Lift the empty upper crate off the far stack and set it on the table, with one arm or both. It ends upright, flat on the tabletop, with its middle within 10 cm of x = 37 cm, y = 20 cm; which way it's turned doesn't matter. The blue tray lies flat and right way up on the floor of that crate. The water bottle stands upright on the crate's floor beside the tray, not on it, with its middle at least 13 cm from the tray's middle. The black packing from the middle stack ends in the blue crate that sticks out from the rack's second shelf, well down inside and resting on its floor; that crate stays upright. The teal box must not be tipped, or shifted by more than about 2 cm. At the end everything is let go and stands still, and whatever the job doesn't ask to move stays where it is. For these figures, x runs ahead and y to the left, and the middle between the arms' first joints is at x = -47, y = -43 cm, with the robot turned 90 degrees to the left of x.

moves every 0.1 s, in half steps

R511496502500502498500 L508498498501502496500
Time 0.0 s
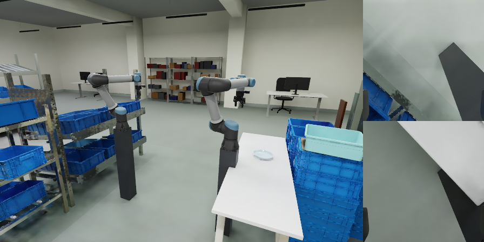C517 R639612714498600498541499409085 L368613838499600498540498408085

R521494503501504496500 L516494496500504492500
R551482506500510490500 L539486491501508479500
R579474510500514484500 L558480486500514467500
R621458516500522475500 L589470476500522449500
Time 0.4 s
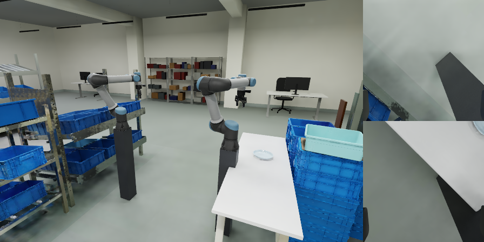C517 R644610715502600498538498407085 L372611837506600498537496407085

R657446522500528467500 L614462470501528434500
R691436526501536461500 L638452465502534421500
R715426528501540454500 L651446461502536413500
R731422529501542452500 L659442460503538409500
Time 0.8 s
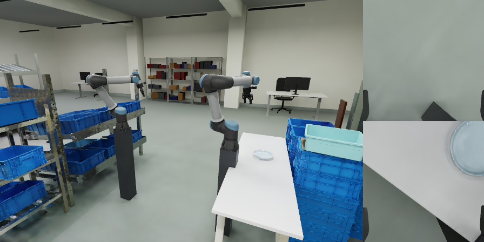C517 R665603718517598497524493403085 L388606834536593496522487403085

R740418531500544451500 L662438457504540404500
R742418530500544451500 L664436456504540404500
R744416530500546451500 L664436454503540403500
R744416530500546451500 L662436455504540404500
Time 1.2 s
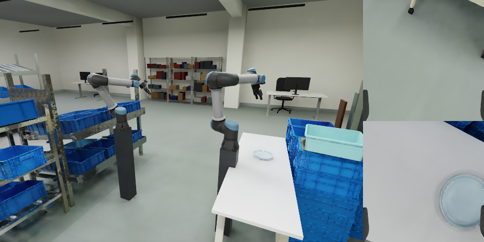C517 R694593722536593493504490401085 L409598829569572489500484401085

R744416530502546450500 L659438453504542404500
R744416530502546448500 L655440452502542407500
R744416530502546448500 L651442451503540409500
R737420529500544451500 L633450454501536418500
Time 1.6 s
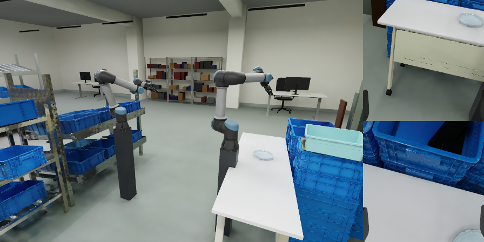C517 R724582726553583485484492402085 L429589825589540477479490403085

R729422529501542452500 L615458458501532428500
R702432525500538459500 L588470464501526444500
R676442521501532463500 L565480472502520458500
R633456515500526473500 L541490482500514473500
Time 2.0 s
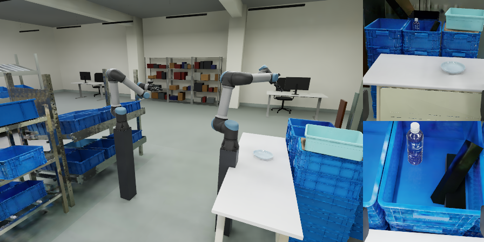C517 R749573729564573475467497406085 L441585821593517467467498406085

R599468511501518479500 L524496488501508485500
R563482507501512487500 L513500493500504492500
R538490503500508492500 L507502496
R521496501 L503502497
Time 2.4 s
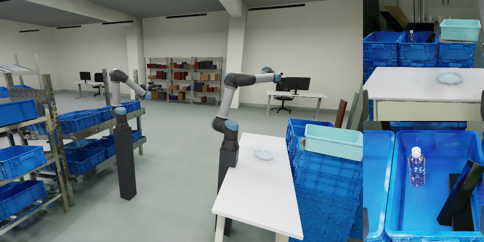C517 R758570730567568472461500408085 L443584820593512465464500407085

R510500500 L503502497
R506502501
R504502499
hold
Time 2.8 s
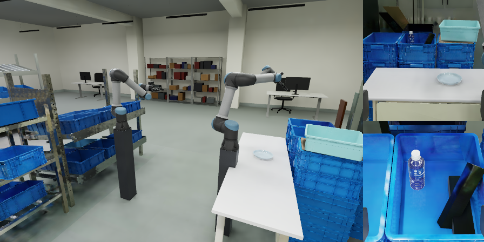C517 R759570730568568471461500408085 L443584819593512464464500407085

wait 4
R503508505499494502500
R509518510499490502500
R522542523498478507500
R535566535496466509500
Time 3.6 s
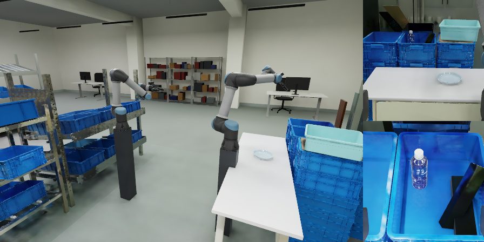C517 R760572731568568473464499407085 L443584819593512464464500407085

R554602553493448514500
R570630568492434516500
R584658583490420519500
R594676592489412521500
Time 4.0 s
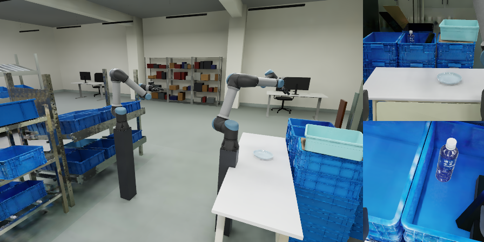C517 R768586739568572488489495401085 L443584819593512464464500407085

R600686599489406523500
R603692603489402523500
R603696603489400523500
R603696603489398523500
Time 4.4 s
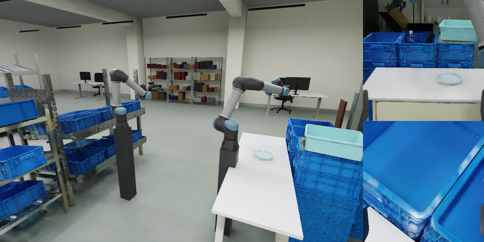C517 R781609751560579511529491405085 L443584819593512464464500407085

R603696603489398523500
R603696603489398523500
R598690600489402523500
R595684596489404523500
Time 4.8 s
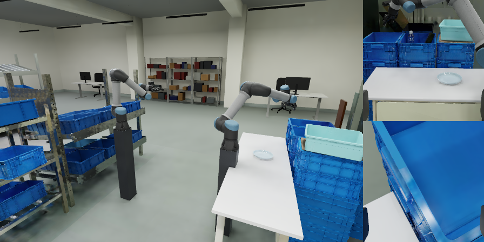C517 R794632764543585529566492425085 L443584819593512464464500407085

R584664585491416521500
R573644573492426518500
R554612555495444514500
R539584542496458509500
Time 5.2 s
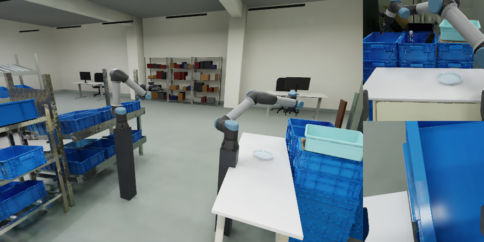C517 R803650773526589537587495450085 L443584819593512464464500407085

R523554525498474507500
R512532516499484504500
R506518509499492502500
R501510504
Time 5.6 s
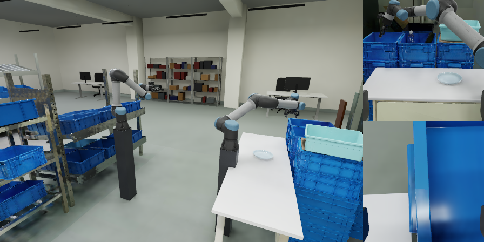C517 R805655775521590538590497457085 L443584819593512464464500407085

R500506502
R499504502
hold
hold
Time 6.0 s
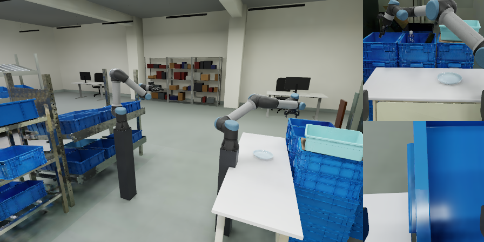C517 R805655775521590538591497458085 L443584819593512464464500407085

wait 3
R499506504497502497500
R502512508494504493500
R504532517486508483486
R506552525477514475486
R510572535471518466473
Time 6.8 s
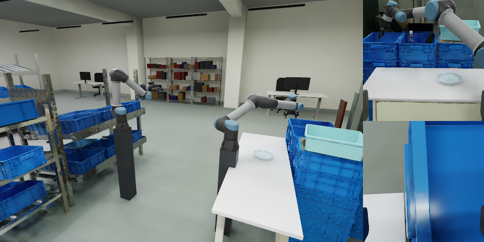C517 R806658777527591533589489456080 L443584819593512464464500407085

R514588542466522461473
R518592539469520464474
R523590536474518469479
R525578527482514478484
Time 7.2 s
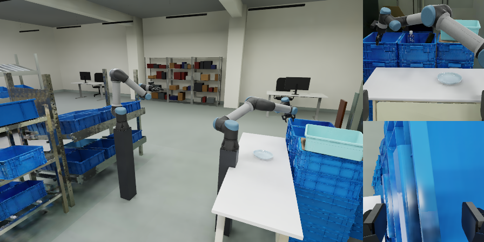C517 R808669782542589518583470452055 L443584819593512464464500407085

R527568520488508486488
R522550513494506493492
R518538508497502497495
R511524503500502498460
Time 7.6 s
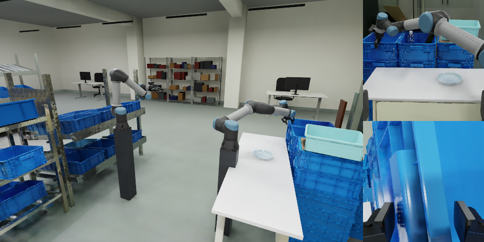C517 R810676784546587514580465451046 L443584819593512464464500407085

R507514502500500498460
R504508501500500500460
R504504501500500500460
R502500500500500500466
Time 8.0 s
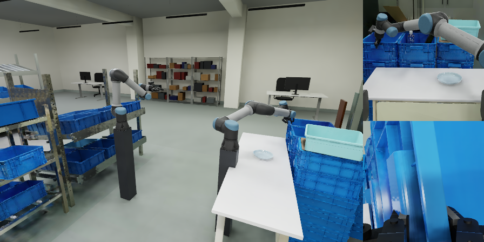C517 R811677784547587514580465451015 L443584819593512464464500407085

R500502500500500500481
R500502500500500500490
R500502500500500500490
R500498500500500500490
R500496500
R500486502
R500476502
R501464504
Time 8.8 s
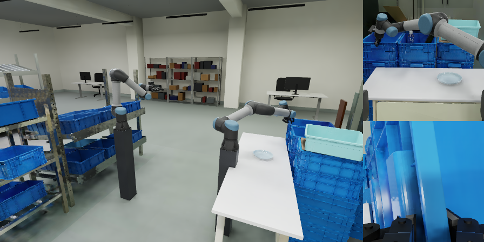C517 R811677784546588513580465451010 L443584819593512464464500407085

R501452506
R499438513
R496422517
R494422520
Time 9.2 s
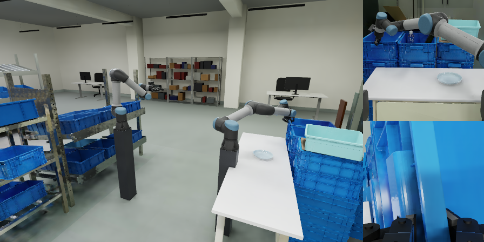C517 R811675784545588513580466451010 L443584819593512464464500407085

R500500500500500500490
R500500500
R503514497
R503514497
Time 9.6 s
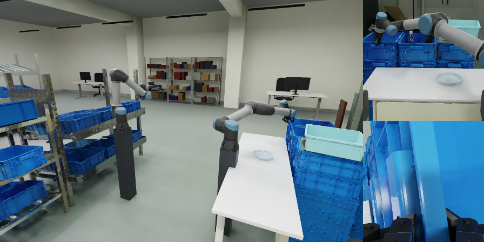C517 R811676784545588512580466451010 L443584819593512464464500407085

R501510498
hold
hold
hold
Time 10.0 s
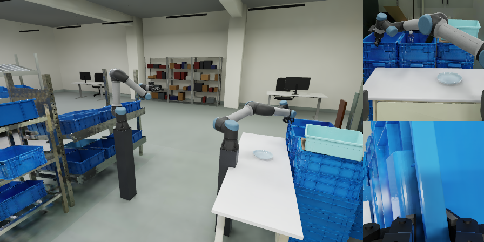C517 R811677784545588513580466451010 L443584819593512464464500407085

hold
R502494500
R500492500
R500486500
R500480502
R499474504
R499468504
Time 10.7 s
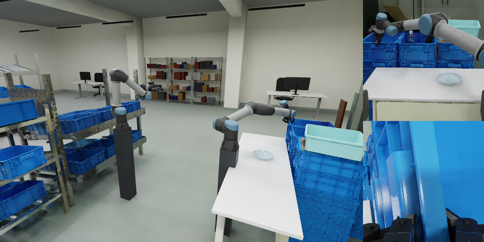C517 R811677784545589512581466452010 L443584819593512464464500407085

R499462506
R500458508503500497490
R498452511
R499446513503500495490
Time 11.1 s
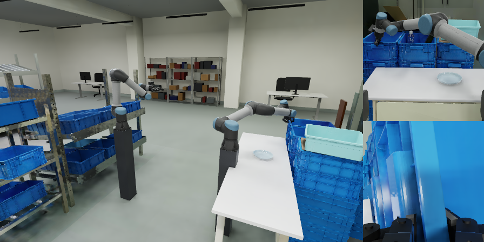C517 R811676784544589512581466452010 L443584819593512464464500407085

R499442515503500495490
R497442515503500495490
R498440517503500495490
R499438515503500495490
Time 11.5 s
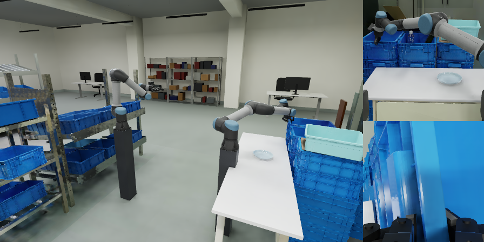C517 R810673785544589512581466452010 L443584819593512464464500407085

R501436512505500495490
R502436510504502493490
R504440507504502493490
R504446507502502493490
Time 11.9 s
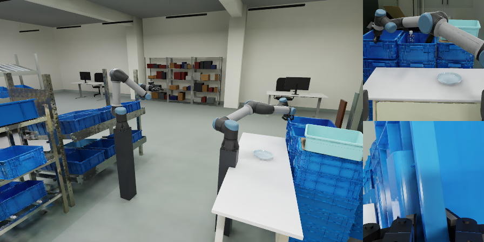C517 R810670786545588513580466451010 L443584819593512464464500407085

R505454505
R505458503
R507460502
R506462501
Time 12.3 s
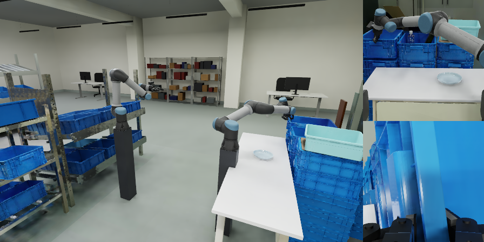C517 R810669786545588513580466451010 L443584819593512464464500407085

R506464501
R506466501
R504472501
R504482501
